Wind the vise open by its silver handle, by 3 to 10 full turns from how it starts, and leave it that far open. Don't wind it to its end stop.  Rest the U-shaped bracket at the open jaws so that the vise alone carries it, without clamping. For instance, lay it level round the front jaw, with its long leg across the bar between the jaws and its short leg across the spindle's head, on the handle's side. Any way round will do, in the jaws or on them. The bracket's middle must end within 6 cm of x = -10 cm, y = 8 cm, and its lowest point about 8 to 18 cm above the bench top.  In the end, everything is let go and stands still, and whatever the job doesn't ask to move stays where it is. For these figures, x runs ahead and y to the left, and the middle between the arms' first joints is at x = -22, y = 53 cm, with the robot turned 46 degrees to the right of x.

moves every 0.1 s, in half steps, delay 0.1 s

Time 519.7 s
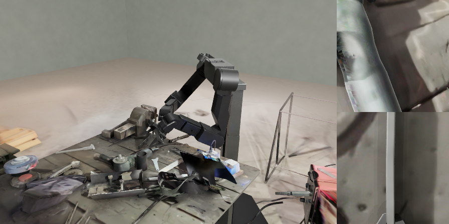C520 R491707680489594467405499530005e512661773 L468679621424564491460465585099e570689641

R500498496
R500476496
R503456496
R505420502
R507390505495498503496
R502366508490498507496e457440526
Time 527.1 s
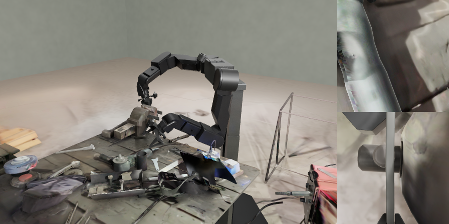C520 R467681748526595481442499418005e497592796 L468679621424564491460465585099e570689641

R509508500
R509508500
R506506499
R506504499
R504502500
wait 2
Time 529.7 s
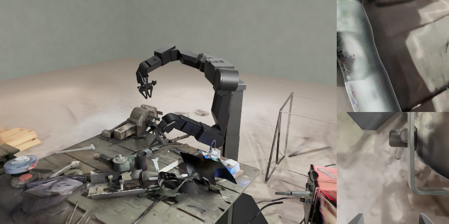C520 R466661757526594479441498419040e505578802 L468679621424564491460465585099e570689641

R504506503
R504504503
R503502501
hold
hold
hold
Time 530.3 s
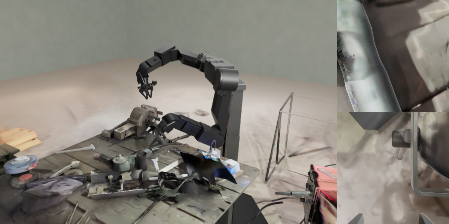C520 R466661758526594479441499419040e505578802 L468679621424564491460465585099e570689641

hold
hold
hold
hold
hold
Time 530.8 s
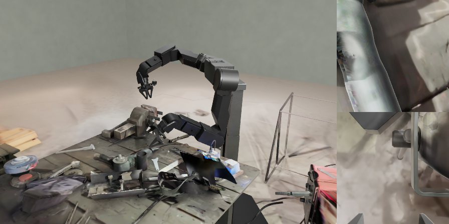C520 R466661758526594479441499419040e505578802 L468679621424564491460465585099e570689641

hold
hold
hold
hold
hold
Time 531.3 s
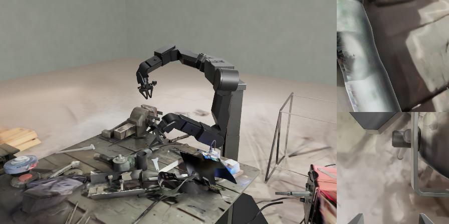C520 R466661758526594480441499419040e505578802 L468679621424564491460465585099e570689641

done
